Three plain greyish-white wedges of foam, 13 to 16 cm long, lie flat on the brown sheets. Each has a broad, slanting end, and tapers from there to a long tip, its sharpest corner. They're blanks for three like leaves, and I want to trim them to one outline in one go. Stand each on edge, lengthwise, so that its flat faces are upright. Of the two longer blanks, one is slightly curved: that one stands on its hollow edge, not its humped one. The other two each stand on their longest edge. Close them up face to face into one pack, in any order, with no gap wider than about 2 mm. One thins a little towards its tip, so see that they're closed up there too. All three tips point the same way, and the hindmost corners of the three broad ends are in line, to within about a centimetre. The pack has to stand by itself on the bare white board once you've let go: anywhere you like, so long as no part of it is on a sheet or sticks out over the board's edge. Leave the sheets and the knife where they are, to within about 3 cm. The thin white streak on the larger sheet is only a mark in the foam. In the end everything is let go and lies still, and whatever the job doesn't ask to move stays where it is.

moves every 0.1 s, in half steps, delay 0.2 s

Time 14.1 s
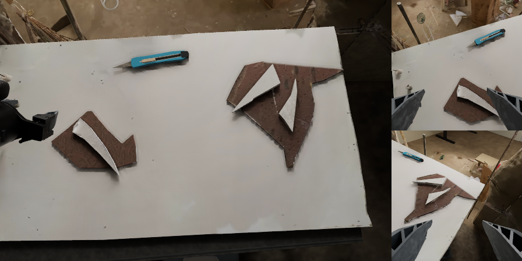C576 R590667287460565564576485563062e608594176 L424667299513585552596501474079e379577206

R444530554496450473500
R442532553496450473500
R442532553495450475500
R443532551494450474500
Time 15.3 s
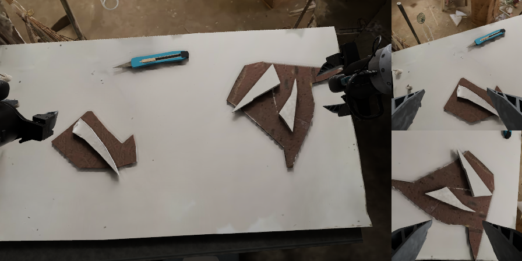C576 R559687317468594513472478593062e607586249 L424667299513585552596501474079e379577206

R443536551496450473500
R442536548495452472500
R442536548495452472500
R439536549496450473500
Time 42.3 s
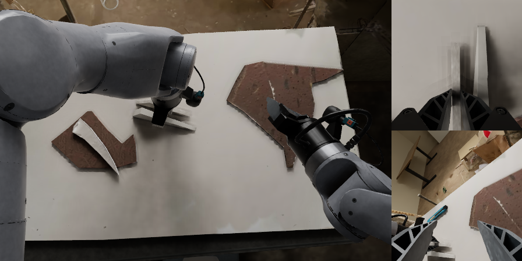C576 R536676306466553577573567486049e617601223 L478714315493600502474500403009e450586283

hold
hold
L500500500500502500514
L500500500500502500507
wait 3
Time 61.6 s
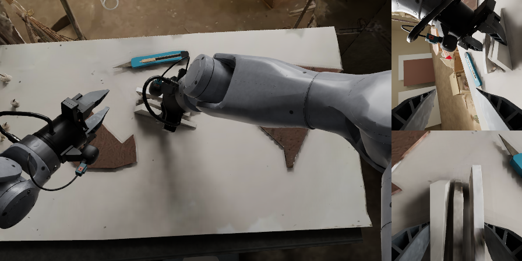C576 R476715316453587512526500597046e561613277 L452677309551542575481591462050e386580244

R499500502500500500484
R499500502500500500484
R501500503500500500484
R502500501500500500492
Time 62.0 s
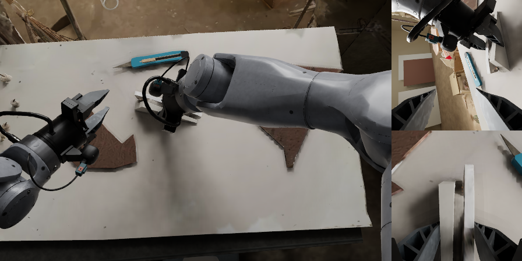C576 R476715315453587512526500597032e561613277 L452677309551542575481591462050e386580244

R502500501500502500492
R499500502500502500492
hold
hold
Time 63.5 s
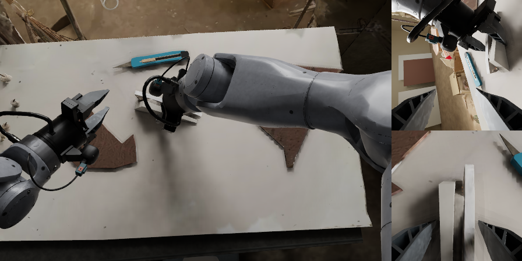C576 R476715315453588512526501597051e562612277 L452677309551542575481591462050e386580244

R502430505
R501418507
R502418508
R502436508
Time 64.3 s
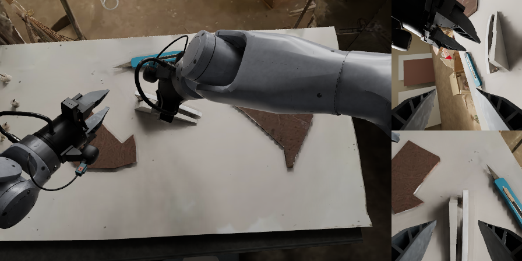C576 R476694315453587512526501597051e569602278 L452677309551542575481591462050e386580244

hold
hold
hold
hold
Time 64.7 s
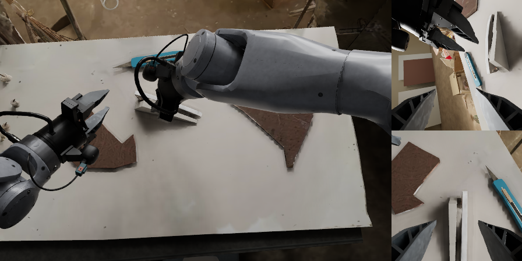C576 R476694315453587512526500597051e569602278 L452677309551542575481591462050e386580244

hold
hold
hold
hold
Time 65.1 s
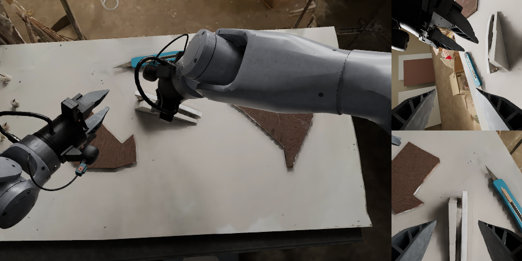C576 R476694316453587512526500597051e569602278 L452677309551542575481591462050e386580244

hold
hold
hold
hold
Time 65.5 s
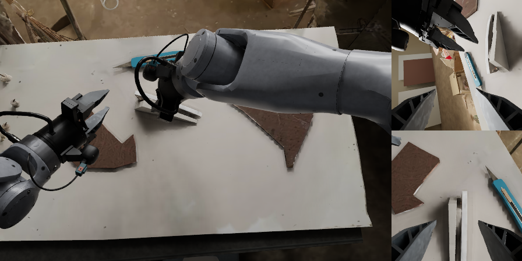C576 R476694316453587512526500597051e569602278 L452677309551542575481591462050e386580244

done
